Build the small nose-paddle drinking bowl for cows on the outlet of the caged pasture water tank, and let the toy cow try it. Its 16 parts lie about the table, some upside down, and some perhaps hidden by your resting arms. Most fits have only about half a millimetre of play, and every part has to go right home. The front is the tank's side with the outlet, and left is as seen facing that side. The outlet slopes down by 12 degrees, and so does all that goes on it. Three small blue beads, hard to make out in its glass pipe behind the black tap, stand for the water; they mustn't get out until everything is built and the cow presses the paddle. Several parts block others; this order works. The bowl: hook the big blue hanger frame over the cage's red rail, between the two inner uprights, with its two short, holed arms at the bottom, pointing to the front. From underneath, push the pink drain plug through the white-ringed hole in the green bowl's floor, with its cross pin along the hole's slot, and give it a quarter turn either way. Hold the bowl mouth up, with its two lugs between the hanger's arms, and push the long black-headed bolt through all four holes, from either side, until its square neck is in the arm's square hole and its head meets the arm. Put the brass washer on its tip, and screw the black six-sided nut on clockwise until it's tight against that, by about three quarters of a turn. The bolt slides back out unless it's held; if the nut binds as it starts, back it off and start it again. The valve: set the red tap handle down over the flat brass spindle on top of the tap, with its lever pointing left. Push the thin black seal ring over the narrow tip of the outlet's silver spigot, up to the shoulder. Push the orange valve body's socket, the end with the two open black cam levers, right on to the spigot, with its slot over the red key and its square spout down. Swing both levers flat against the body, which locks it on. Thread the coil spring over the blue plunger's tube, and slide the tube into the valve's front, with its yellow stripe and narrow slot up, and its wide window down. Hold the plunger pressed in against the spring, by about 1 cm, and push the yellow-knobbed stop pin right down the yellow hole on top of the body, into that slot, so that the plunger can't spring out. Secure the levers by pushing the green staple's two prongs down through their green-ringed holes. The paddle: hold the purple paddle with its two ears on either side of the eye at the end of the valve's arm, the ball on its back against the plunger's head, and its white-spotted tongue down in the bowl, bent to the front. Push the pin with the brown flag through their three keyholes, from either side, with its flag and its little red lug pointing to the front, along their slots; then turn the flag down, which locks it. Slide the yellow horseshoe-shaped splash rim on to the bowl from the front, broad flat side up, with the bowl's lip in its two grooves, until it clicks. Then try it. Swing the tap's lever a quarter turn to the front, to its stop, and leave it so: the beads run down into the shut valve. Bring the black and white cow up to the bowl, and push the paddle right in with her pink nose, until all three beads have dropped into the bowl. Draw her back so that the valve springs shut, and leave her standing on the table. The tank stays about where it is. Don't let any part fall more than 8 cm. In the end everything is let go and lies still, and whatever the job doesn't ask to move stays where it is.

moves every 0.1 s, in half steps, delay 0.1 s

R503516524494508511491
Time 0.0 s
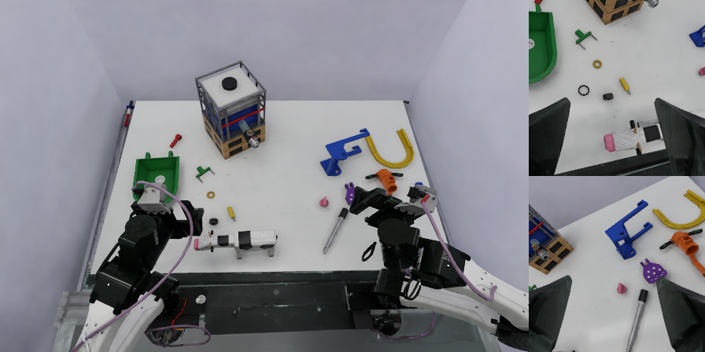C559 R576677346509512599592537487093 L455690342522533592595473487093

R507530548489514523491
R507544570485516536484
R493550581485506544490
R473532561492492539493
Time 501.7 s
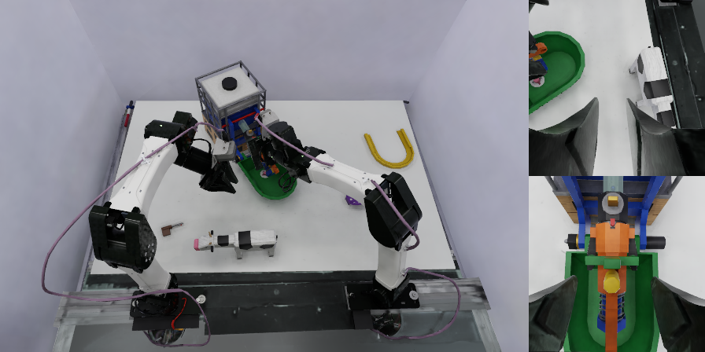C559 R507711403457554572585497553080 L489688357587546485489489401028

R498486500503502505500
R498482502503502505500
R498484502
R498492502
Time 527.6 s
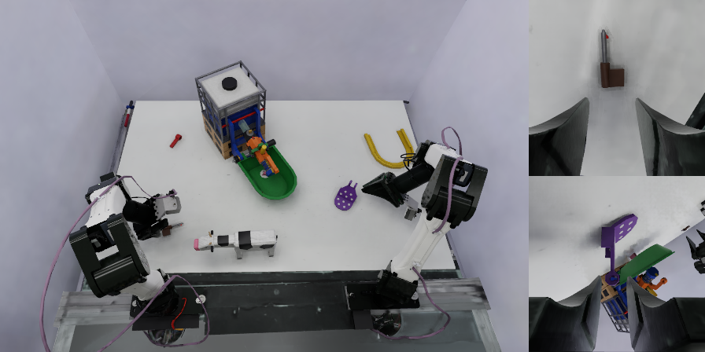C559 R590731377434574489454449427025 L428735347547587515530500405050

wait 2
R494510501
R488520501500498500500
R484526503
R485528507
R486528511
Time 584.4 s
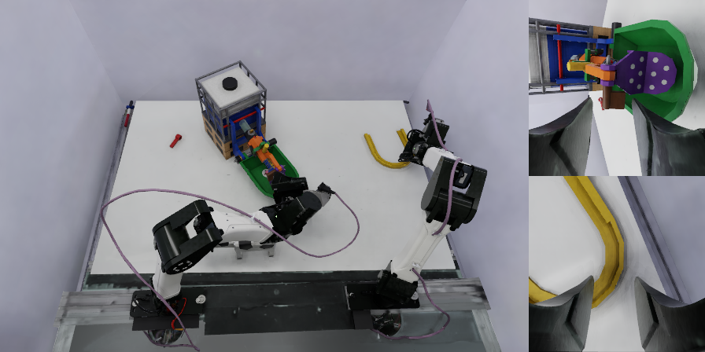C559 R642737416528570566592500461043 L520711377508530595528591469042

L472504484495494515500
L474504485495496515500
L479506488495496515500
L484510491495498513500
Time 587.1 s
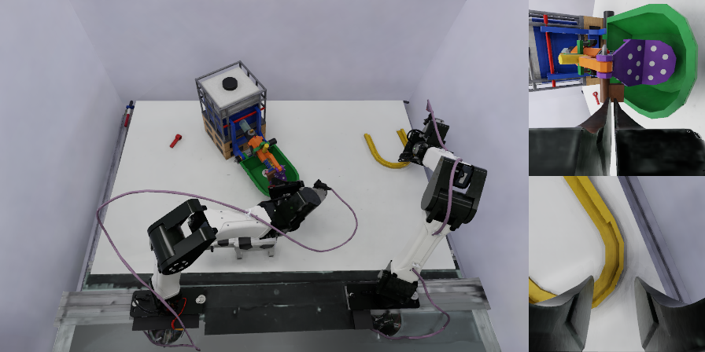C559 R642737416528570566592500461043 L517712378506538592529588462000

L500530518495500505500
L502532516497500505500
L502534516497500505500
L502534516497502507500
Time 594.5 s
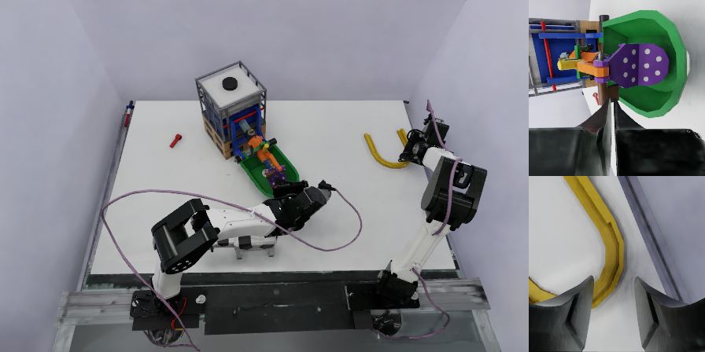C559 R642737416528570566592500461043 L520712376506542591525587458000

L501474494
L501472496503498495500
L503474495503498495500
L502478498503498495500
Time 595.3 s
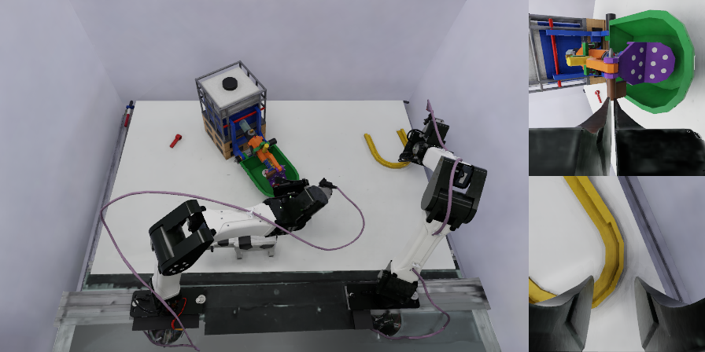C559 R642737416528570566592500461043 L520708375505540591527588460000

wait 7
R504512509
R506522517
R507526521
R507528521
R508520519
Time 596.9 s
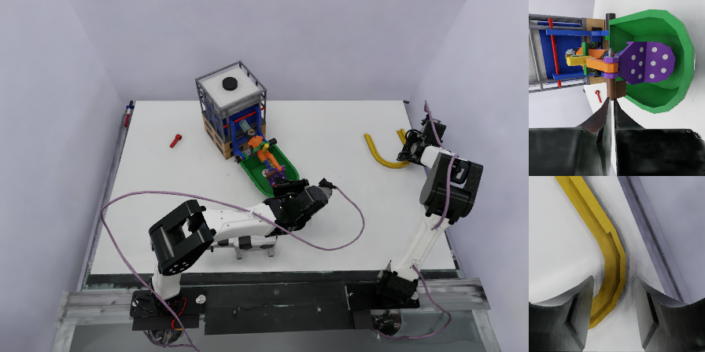C559 R644742420528570565592499461043 L520708375505540591527588460000

R511512514
R509512512
R508506508
R508502507
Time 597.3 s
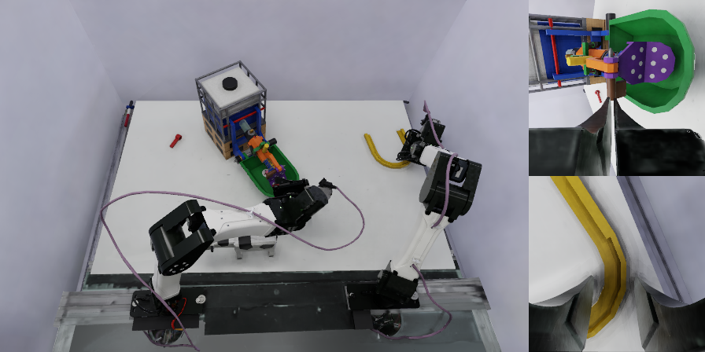C559 R645744422528570565592500461043 L520708375505540591527588460000

R507502503
R505502503
R505504503
R505502503
R504502501
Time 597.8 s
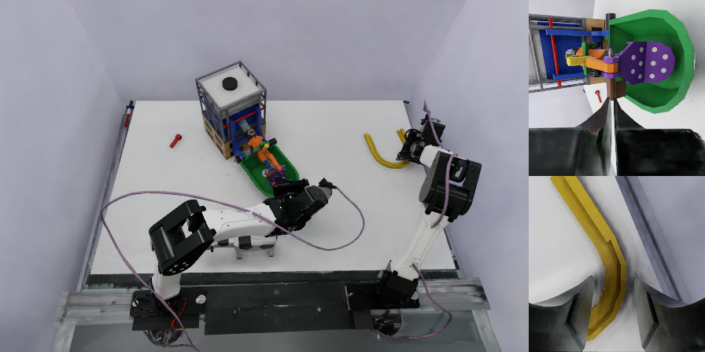C559 R645744422528570566592500461043 L520708375505540591527588460000

R504502499
R503504497
R503502497
R502502498
R501502496
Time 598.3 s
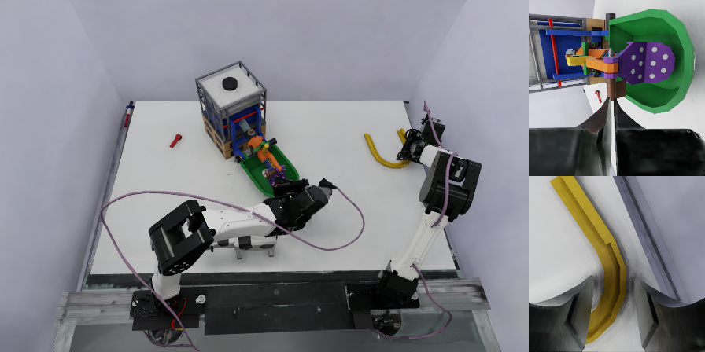C559 R645744422529569566592500461043 L520708375505540591527588460000

R500502498
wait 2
R499502496498500498460
R500502498498500498460
R499502496498500498471
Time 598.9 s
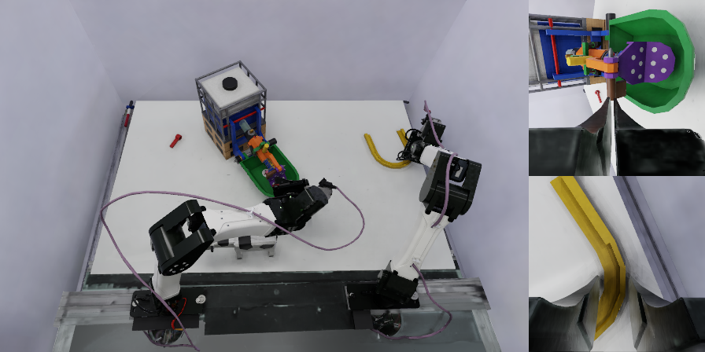C559 R645744423528569566592500461023 L520708375505540591527588460000

R499502496498500500477
R499502496498500500477
R499504496498500500477
R499492496
R499480496
R499458496
R499434496
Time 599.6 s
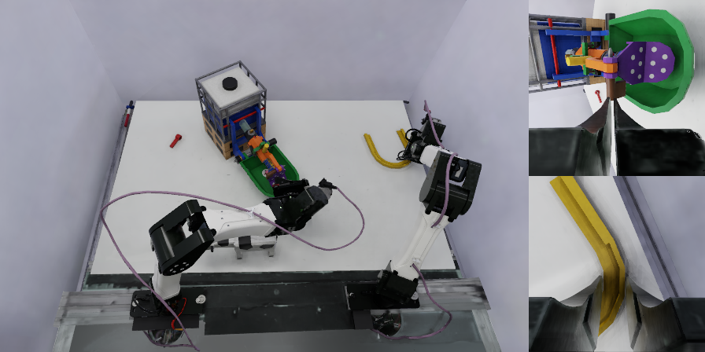C559 R645743422528570566592500461023 L520708375505540591527588460000

R499438496
R500442498
R500446500505500497490
R501446504507500496490
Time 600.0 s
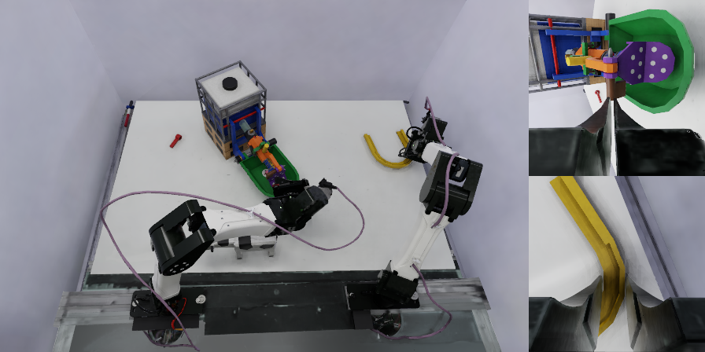C559 R645742421527573563592499461023 L520708375505540591527588460000

R501446504507502496490
R501446504509502496490
R502450508509502496490
R503460512510500498490
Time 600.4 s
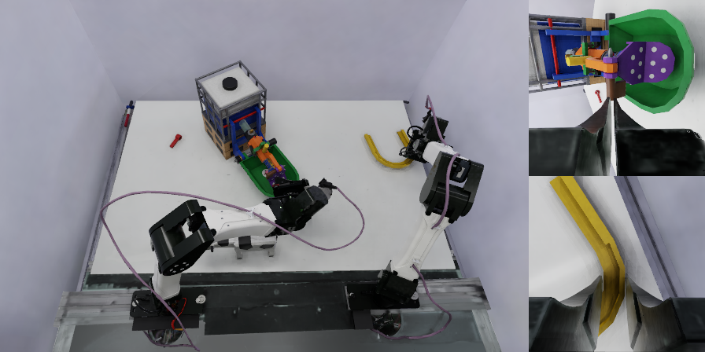C559 R645738421528572564592499461023 L520708375505540591527588460000

R500480508506500499490
R499498506
R497506503
R498506502
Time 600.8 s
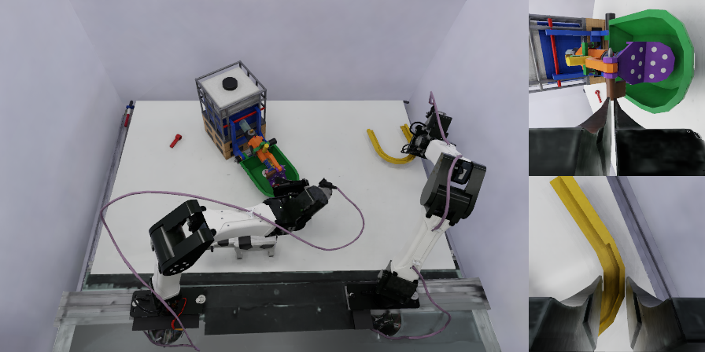C559 R645735422529570566592499461023 L520708375505540591527588460000

R498506502
R498506502
R498506502
R498506502
R500506502
R500506502
R500506502
R473494490501498514490 L502492500499498486514
R446484479502496526490 L504482499498498474507
R437478473503496532490 L506478499497498468506
R421468456500496539490 L507466496497498458500
R413462448500496545490 L507454492497496451500
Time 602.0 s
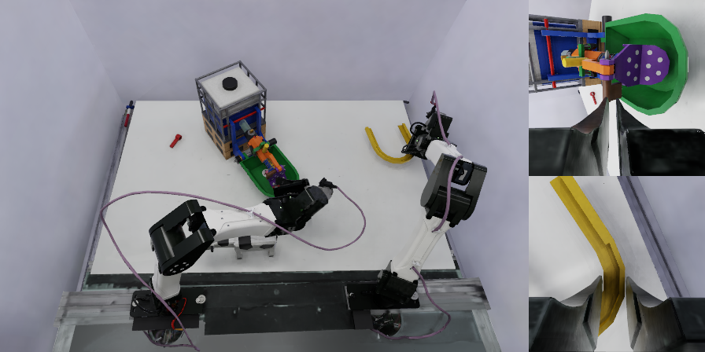C559 R641732420522571567592508461023 L521709375508542591533585458005

R419470450499496541490 L505450493500496453500
R413474448495496544490 L504448491499496449506
R405480443494494546490 L506454490497498448506
R412488446491494543490 L504464491496498454505
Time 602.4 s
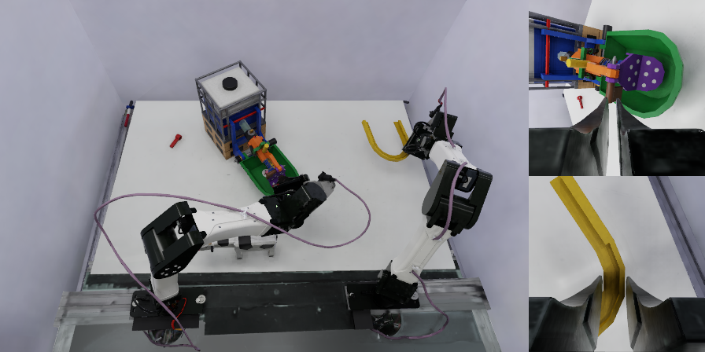C559 R632726416510571569589525462023 L523704373515540590549576458010

R405482441492494547490 L505460493495498452505
R401476442492494549490 L503456495495498450505
R410482444492494545490 L501460496494498454500
R405478443490494547490 L501456496493498452500
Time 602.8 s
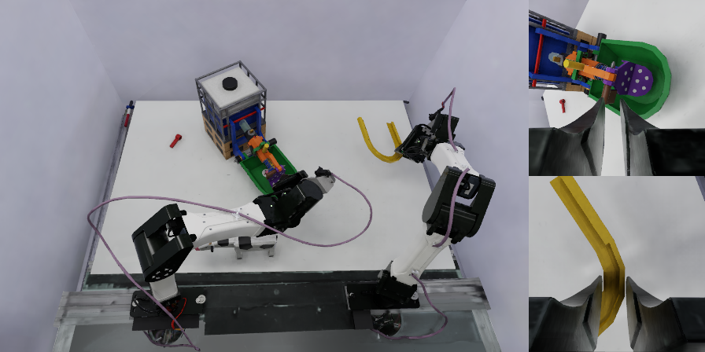C559 R622721410497572569584540462023 L524700372522539589562565456015

R403476440488494550490 L503454495493498448500
R409484442487494544490 L501462496494498454500
R404480437486492546490 L501458494493498452508
R402476436485492551490 L503456493493498448508
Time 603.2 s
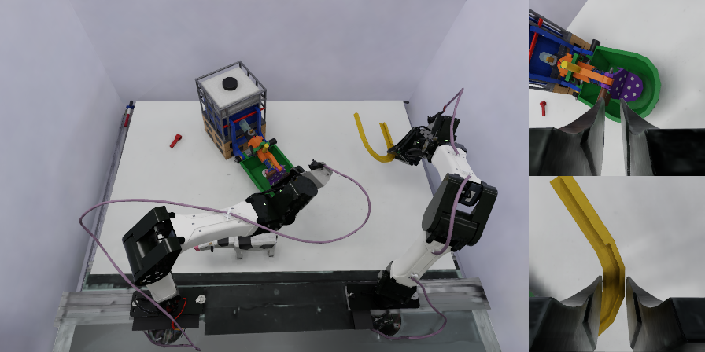C559 R613716406485571569576553462023 L526696371528538588573552455017

R411482440486492546490 L503460495494498454506
R406480437484492549490 L503454495493498450505
R402478436483492551490 L505452495491500449500
R411482440481492545490 L503458495492500455500
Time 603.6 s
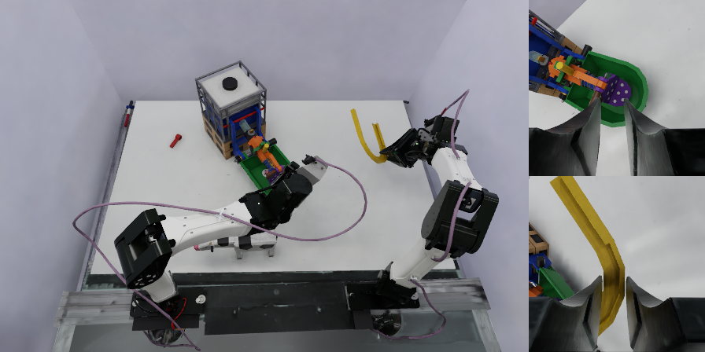C559 R604712401471569567566565462023 L527693370534535587581536453026

R408476436480492548490 L503454495491500451500
R405474433478492550490 L507452492491500449500
R416480437479492546490 L505460493490500455500
R412476434478490548490 L507454492489502451508
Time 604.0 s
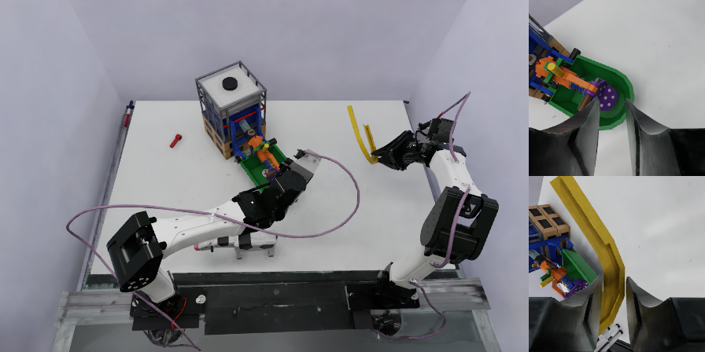C559 R594708396459566563555573460023 L528689369541532585586518452026

R407472433474490551490 L507450492488502447508
R419480438477490544490 L503456493490502455506
R413476433474490547490 L505450493490502453505
R411472432470488552490 L508446490487504450505
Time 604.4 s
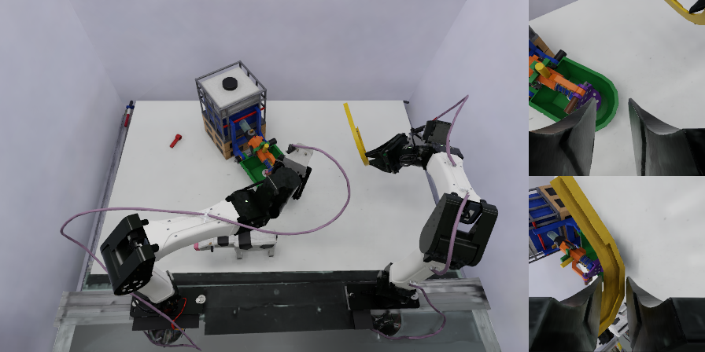C559 R585703391448562559544579457023 L530685368546529584587500452035

R427480438473490543490 L507456492490502457500
R420476436469488546490 L506452490488504454505
R417472432466488549490 L508448488487504450500
R409468424460486552490 L508442488481506443500
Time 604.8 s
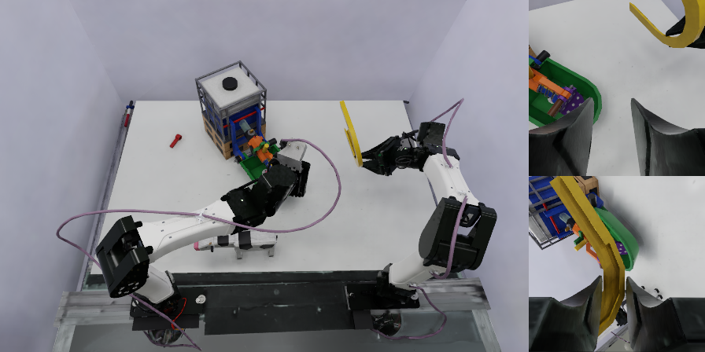C559 R577700387437557552532581451023 L532682367552526581585482451042

R407464420457486555490 L510434488480508439500
R411462421453486556490 L511430485480508437500
R416462424449486554490 L513432483478510439500
R420464428446486551490 L512434481478512439500
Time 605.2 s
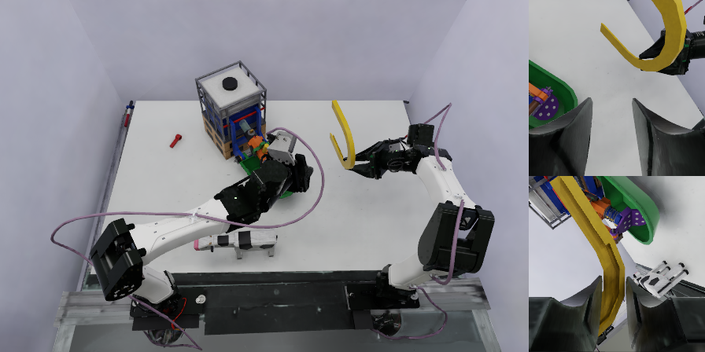C559 R565695380424550541519578441023 L534675366559520578577457453042

R423466429443486549490 L512434481476512440500
R429468430441488546490 L513434485476514440500
R433468431438488544490 L516436488476514440500
R440468433435490541490 L526444505481512453500
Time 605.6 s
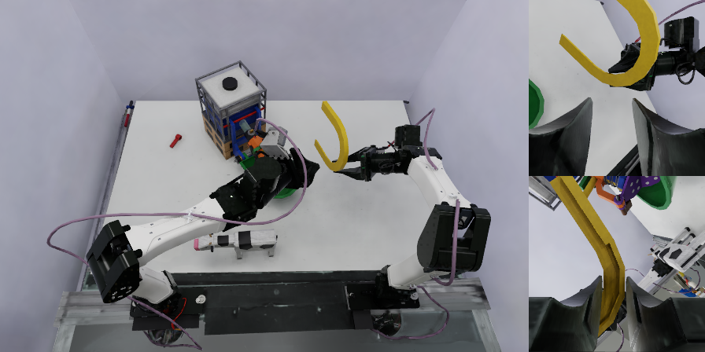C559 R555691374415544528511567427023 L537670365566514574562434457042

R443468437435490539490 L535452519488510466500
R459476446446492533490 L531464518495508477500
R464478449445492529490 L521468514498506484500
R466478450444492527490 L507468505501504487500
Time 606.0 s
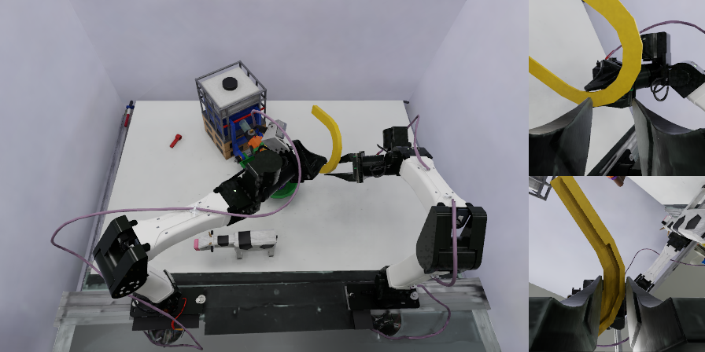C559 R549688370410539518506553415023 L541669367569512571554426460042

R469480454450492525490 L498460502503502487500
R469480454450492523490 L499460504504502489500
R474482459449492521490 L499460504504502489500
R476486458449492521490 L498464502504500491500
